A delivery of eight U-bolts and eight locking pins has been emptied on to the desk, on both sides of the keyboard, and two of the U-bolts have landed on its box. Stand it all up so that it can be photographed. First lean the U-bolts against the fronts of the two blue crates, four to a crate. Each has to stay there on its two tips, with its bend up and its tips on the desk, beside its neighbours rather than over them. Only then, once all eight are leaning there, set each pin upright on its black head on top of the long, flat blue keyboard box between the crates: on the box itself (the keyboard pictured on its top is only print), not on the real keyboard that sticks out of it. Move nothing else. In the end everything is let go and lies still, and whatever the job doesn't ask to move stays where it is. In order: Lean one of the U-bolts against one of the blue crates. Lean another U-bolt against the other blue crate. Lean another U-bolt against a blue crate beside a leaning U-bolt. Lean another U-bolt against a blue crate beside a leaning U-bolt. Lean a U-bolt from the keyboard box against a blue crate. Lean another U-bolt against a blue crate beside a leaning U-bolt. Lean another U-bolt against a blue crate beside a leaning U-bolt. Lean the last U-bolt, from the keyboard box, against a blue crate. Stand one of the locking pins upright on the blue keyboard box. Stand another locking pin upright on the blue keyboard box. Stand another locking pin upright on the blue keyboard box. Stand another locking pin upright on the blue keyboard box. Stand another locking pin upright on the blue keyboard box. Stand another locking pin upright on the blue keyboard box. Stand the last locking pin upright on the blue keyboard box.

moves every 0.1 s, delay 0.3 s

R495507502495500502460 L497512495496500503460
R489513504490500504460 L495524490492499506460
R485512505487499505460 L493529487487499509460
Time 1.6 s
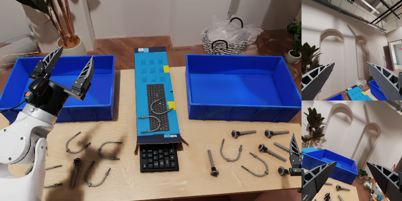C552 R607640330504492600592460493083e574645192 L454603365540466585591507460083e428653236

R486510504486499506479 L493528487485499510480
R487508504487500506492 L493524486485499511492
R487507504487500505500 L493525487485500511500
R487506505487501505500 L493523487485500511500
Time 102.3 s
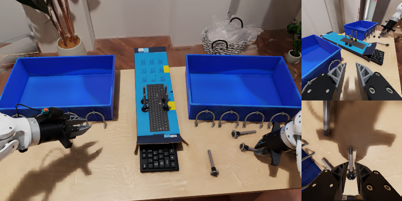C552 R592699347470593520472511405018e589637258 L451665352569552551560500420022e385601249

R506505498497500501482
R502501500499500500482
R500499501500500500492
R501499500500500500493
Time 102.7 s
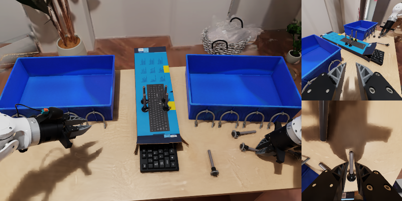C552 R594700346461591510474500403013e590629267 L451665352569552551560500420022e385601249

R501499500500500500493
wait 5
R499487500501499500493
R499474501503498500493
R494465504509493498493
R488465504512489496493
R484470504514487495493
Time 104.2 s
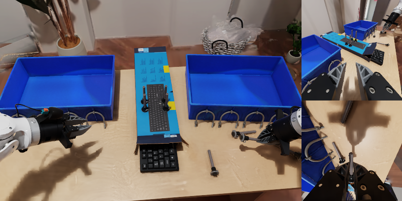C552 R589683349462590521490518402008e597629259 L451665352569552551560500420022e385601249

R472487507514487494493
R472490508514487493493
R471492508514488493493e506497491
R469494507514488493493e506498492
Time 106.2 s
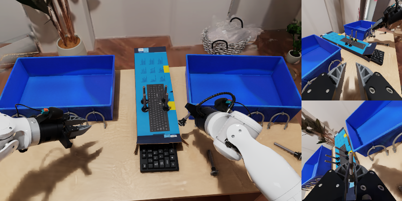C552 R532668367474561575580557481008e593636254 L451665352569552551560500420022e385601249

R467500508512493487493
R468500508512493486493
R467499508513493487493
R468501508512494487493
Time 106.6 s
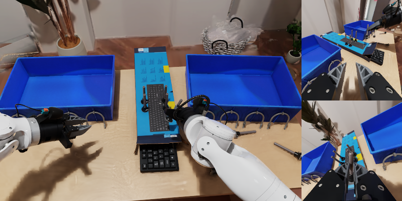C552 R520667370476551583590543500008e588638258 L451665352569552551560500420022e385601249

R467503508512495486493e476506511
R468506508511495486493e473507510
R471510506509496489493
R479508505507498492493
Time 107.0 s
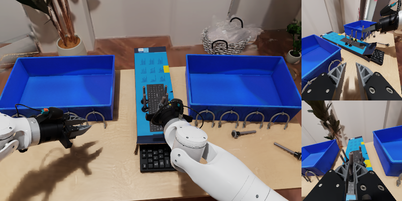C552 R508667374478540589597522514008e581639263 L451665352569552551560500420022e385601249

R486511503505498494493
R492512502504499496493
R495513501502499497493
R495510501502499498493
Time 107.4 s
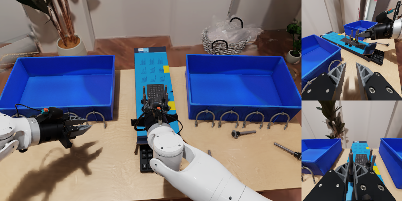C552 R498671376479532592598506520008e572641267 L451665352569552551560500420022e385601249

R496506501
R497506500
R497506500
R498507499
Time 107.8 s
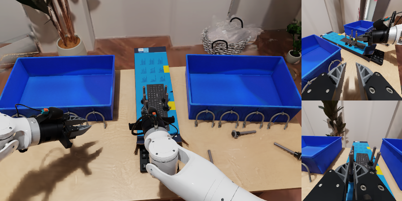C552 R497676377480530593598501521008e570642267 L451665352569552551560500420022e385601249

R498507499
R498506499
R498504499
R498501498
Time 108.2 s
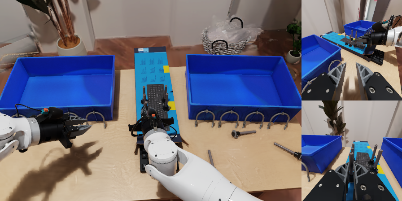C552 R496678378480530593598501521008e568642267 L451665352569552551560500420022e385601249

R498500498
R498500499
R498500499
hold
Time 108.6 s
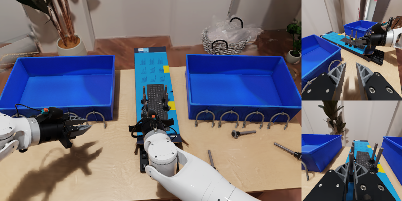C552 R496679378480530593598501521008e568642267 L451665352569552551560500420022e385601249

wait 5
R500500500500500499516
R500500500500500499516
R500500500500500500513
hold
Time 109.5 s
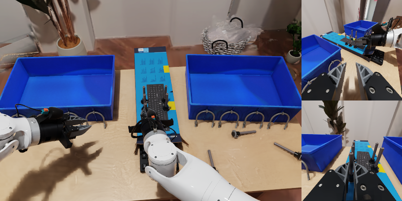C552 R496679377480530593598501521009e568642267 L451665352569552551560500420022e385601249

hold
hold
hold
R506498487
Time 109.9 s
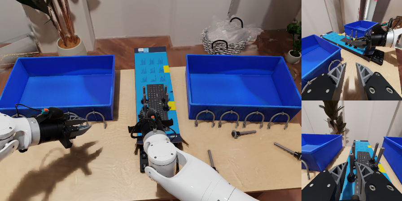C552 R496679377480530593598500521023e569643266 L451665352569552551560500420022e385601249

R511496474
R522500475496501505500
R530501483492501510500
R528500492493502509500
R526499494492503510500
R527501494490503514500
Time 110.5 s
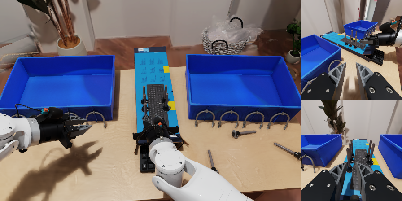C552 R502679369479532592598506521023e576643261 L451665352569552551560500420022e385601249

R535500497489504515500e519499480
R534501497488505515500e517499481
R534501497488506515500
R534501497488505514500
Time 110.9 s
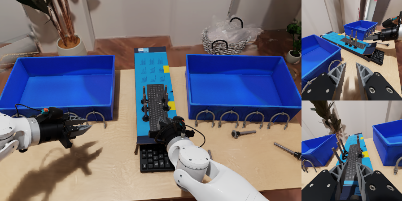C552 R513679366475540588595526515023e585641256 L451665352569552551560500420022e385601249

R534501498488505514500
R534500499488506514500
R534501499488507513500
R535502499488507513500
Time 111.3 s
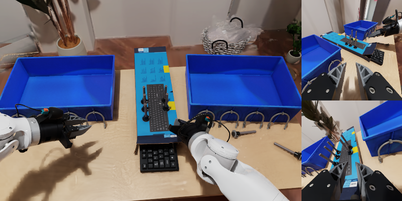C552 R526680365471550581588548502023e592639250 L451665352569552551560500420022e385601249

R536503499487507513500e506498492
R537503499487508512500e504499493
R536503499487509512500
R535503499486508512500
